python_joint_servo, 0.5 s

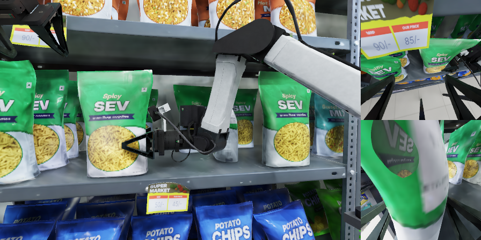R joints 38 140 65 74 -56 0, 316 130 84, -8 100 0, 100 8 0, 98. L joints 2 30 51 -55 10 7, 198 278 277, 83 -14 -54, -17 -98 -1, 97. Camera -150 64 156, 99 -16 -3, -16 -99 0
right.servo_j([0.670, 2.440, 1.143, 1.293, -0.975, 0.001])
right.gripper.move(0.098)
left.servo_j([0.034, 0.529, 0.893, -0.953, 0.173, 0.123])
left.gripper.move(0.097)

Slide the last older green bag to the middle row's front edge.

right.servo_j([0.613, 2.410, 1.035, 1.336, -0.998, -0.019])
left.gripper.move(0.098)
